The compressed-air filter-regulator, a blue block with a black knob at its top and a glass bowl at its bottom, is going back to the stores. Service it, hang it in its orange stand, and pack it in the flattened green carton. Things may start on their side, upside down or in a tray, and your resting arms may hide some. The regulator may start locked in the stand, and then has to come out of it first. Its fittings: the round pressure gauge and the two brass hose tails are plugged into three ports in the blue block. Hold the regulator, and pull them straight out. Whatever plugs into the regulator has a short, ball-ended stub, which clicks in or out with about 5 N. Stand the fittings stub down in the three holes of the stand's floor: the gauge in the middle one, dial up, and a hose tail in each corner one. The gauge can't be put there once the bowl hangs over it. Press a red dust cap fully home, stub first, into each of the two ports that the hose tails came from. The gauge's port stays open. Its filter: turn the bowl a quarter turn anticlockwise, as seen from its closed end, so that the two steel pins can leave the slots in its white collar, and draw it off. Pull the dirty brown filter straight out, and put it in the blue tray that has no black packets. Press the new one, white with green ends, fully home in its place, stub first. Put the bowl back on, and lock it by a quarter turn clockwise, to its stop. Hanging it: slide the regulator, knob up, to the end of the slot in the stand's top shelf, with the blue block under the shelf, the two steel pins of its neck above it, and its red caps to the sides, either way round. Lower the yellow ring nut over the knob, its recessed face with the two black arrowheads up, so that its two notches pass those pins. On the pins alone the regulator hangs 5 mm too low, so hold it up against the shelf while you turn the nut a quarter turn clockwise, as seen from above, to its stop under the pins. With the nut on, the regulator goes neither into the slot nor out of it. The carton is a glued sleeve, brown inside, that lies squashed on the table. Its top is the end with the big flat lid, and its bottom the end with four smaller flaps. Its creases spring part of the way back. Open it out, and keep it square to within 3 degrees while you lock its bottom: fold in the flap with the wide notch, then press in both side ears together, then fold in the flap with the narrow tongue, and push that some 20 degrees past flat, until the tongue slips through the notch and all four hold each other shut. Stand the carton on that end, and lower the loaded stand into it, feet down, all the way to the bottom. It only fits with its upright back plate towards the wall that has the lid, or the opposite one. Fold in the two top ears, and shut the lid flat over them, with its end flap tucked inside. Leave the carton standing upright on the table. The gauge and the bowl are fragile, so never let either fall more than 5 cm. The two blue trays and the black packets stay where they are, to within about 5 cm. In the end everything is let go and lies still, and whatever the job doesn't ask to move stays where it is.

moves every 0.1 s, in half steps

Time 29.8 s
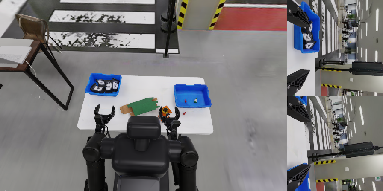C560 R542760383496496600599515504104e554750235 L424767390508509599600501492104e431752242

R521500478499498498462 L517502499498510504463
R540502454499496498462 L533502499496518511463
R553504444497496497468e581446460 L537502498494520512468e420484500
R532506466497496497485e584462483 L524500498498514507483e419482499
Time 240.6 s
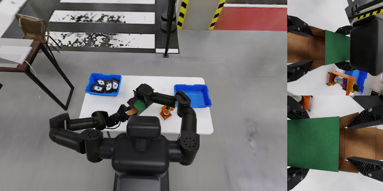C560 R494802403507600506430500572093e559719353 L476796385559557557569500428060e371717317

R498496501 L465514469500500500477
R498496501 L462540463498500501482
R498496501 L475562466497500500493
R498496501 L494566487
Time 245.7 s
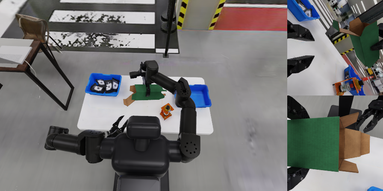C560 R500761404493594466482533593093e552695358 L460792368545523586573546449040e368720305

R510456510482534510490
R512456511483534511490e496470501
R509458511483534511490e497468500
R518460516486534509490
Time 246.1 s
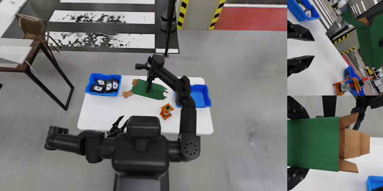C560 R502753406476587457501544590093e552691359 L460792368545524586573546449040e368720305

R514462511485534513490
R514462511487532516490 L523482507514498504500
R517464515489532514490 L548466515528496508500
R508478509493520511490 L546470509520498502500
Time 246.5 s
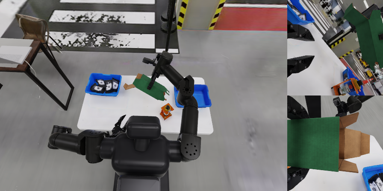C560 R504746408459580457516553583093e555689358 L464789369543516589572554456040e371725308

R508478509494520512490 L543468514520498502500
R508470509493528516490e532480495 L550458521531494506500
R510478510493520511490e525478495 L545464517521496501500
R516478510496518508490 L543468514520498502500
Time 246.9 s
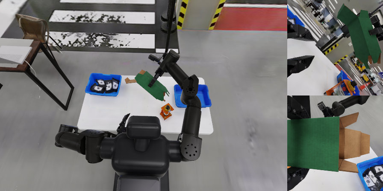C560 R505741410445574460523559578093e560687358 L472783371540504591571562467040e376732312

R510474510494526515490 L549458522531494506500
R512478508496520511490 L542464517523496502500
R506478508497520513490 L540466517521496504500
R506472511497526518490 L548458520531494506500
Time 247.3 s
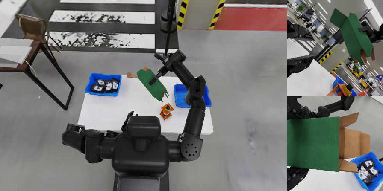C560 R507737412432567469530563572093e567687356 L481776373537489592568571481040e383739315

R512478508499520514490 L542466517523496502500
R508478506499518514490 L538468518521496504500e533536496
R508472509498526520490e553506480 L548458520529494507500e545544495
R512478508499520514490e543502483 L537468517520494502500
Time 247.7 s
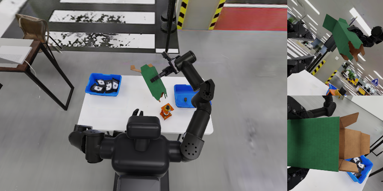C560 R510732414421558481534568565093e577689353 L490770376536475590566575495040e392747317

R515480509502518512490 L537468517521496504500
R509472511504524517490 L546458522531494506500
R513478510501520514490 L537466517523496502500e539528497
R511478507504518515490 L537468517521494504500e538528492
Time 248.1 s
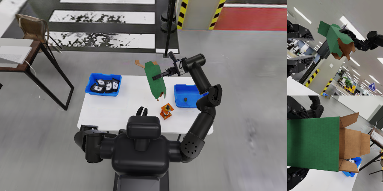C560 R512728417414551495537569562093e586693348 L498764378535461585562578509040e400752319

R512472511507526518490 L545462520528492506500
R516480510503520513490 L538466518521496504500
R512478508504518515490e540520470 L534466519522494505500
R513472513508524516490e551528455 L546460519531494506500e556520509
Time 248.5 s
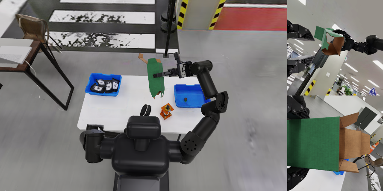C560 R514722420409541511539571558093e594699342 L507757380534448578558577525040e409755321

R522490511505520509490 L540466514523496502500e543518499
R513486507508518509490 L534472519518494503500
R516472513513526515490 L546462522528492506500
R516484507509518511490 L535466518521494504500
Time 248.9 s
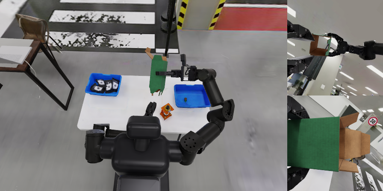C560 R518718423410532529543571556093e603705334 L515751382534437570555574540040e419758323

R513492503508514506490 L532470517519496505500
R512480508511518507490 L537466517522496505500e540504508
R515484506509518508490 L538464515521496504500e543504506
R506492501505512506490 L520480515511496501500
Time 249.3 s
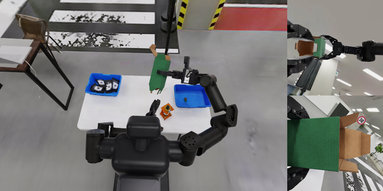C560 R520715425413525541546569555093e607709327 L522746384535429561551569550040e426758325

R506494501505510503490 L512480518506496501500
R508490504505510503490 L509476521
R508490504505508503490 L508474519
R505492503504508502490 L505476519503498497500
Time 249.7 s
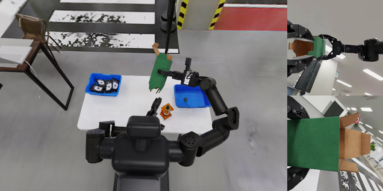C560 R522714426415522548549569554093e610711323 L525743386535429561550569552040e429758327

R504494502504506502490 L505478516
R503494500504506502490 L505482516e505502496
R504494502504506502490 L504482515503500500500e503504495
R506492501503506503490 L501484514
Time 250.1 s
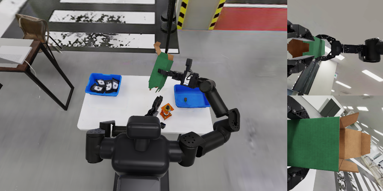C560 R523712427417519553550568554093e611711321 L526740388536428559551568553040e430758327

R504496502 L499488514
L497492513
L498494510
L498494507
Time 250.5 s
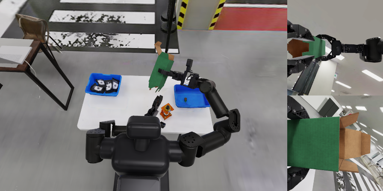C560 R523712427418519554550568553093e611712320 L526740389536428559550568553040e430758327

L498492507
L498492507
L498494504
hold
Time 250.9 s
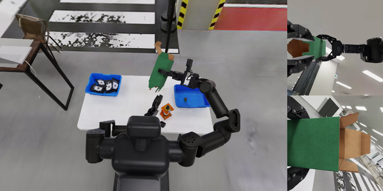C560 R523712427418519554550568553093e611712320 L526739389535427559550568554040e430757327

hold
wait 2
L504482520
L506462539498500501500
L487468544
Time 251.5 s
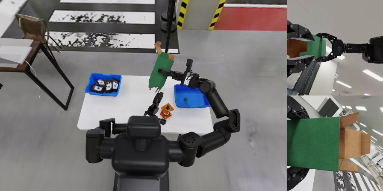C560 R523712427418519554550568553093e611712320 L527735394535428560550568553040e429756330

L466488538
L462500539
L466492541
L484478544
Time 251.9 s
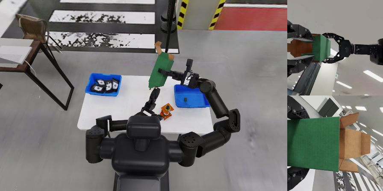C560 R523712427418518554550568553093e611712320 L521733402536428560550569553040e425753333

L498468545
L503476526
L501490507
L491518486
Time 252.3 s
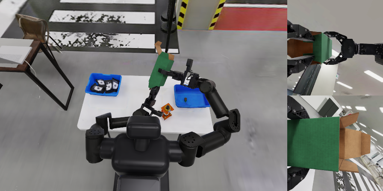C560 R523712427418518554550568553093e611712320 L521729406535428559550568553040e425752335

L483536470
L480550462e480510482
L481556458e480510482
L488534479497502503513
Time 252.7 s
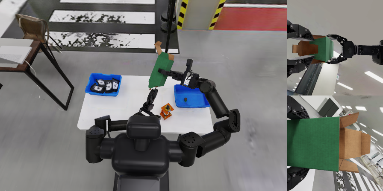C560 R523712427418518554550568553093e611712320 L517736400534427560550568554041e423753332

L492516499497502503513
L495500509498502501527
L493498513500500503521
L491494518501500502531
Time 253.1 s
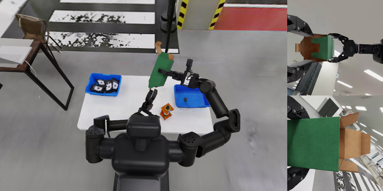C560 R523712427418518554550568553093e611712320 L516736402536428560550569552068e421752332

L491492520500500500522
L493488526500500500531
L496484527500500500522
L502472532501498502515
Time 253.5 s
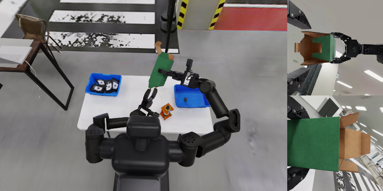C560 R523712427418518554550568553093e611712320 L516733407536428560551569552100e421751335

L512464534501498502506
L505480516502500499485
L496504495500500500484
L491520489498500501470
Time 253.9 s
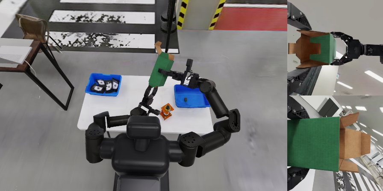C560 R523712427418518554550568553093e611712320 L516730409535428560551568553090e422750336

L493520488500500503478
L496518488501500502470
L498516488500500500478
L507502502498500501474
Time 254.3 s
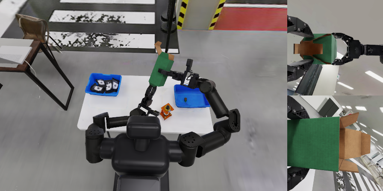C560 R523712427418518554550568553093e611712320 L515732408535428560550568553058e421750335

L515486516500502503483
L512486511501502502489
L504494502500500500495
hold
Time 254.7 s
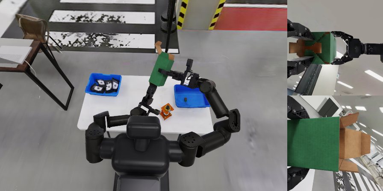C560 R523712427418518554550568553093e611712320 L516730410535428560550569553045e422749337

hold
hold
hold
L496512488
L488526476
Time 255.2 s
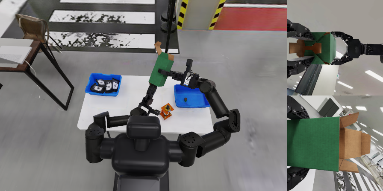C560 R523712427418519554550568553093e611712320 L516731409535428560551568553044e422750336

L483538470
R501496502 L483544470
R501498502 L474534493
L460524517
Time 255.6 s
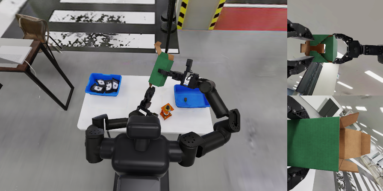C560 R523712427418519554550568553093e611712320 L512736406535428560551568552044e419751333

L450518533500500503494
L448512537501500502494
L465508523501498502477
L485504510501498502480
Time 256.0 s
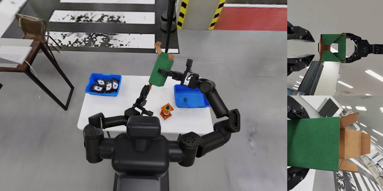C560 R523712427418519554550568553093e611712320 L504738411536428560550569552030e414749334

L496502501500500500472
L496502501500500500481
L496502501500498500489
L496502501
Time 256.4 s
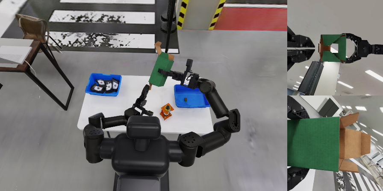C560 R523712427418519554550568553093e611712320 L504738411535428560550568553004e414749334

hold
hold
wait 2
L520496489
L541490474
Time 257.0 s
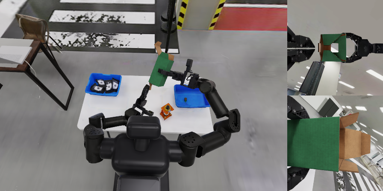C560 R523712427418519554550568553093e611712320 L505738410535428560549568554003e416750334

L557480469
L558482473
L554474490
L552464501
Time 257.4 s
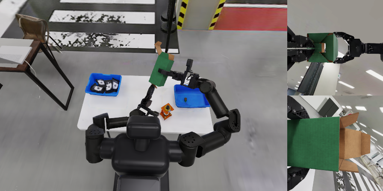C560 R523712427418518554550568553093e611712320 L515733408534428561550569553003e421751335

L536466507
L522474508
L514480511
R497504497 L516476513
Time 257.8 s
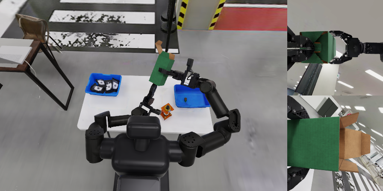C560 R524711428418518555551568553093e611711320 L519729410535429561550569553003e424749337

R495506494 L512480508
R494508492 L505484503
R495508494 L503490500
R495508494 L503490500
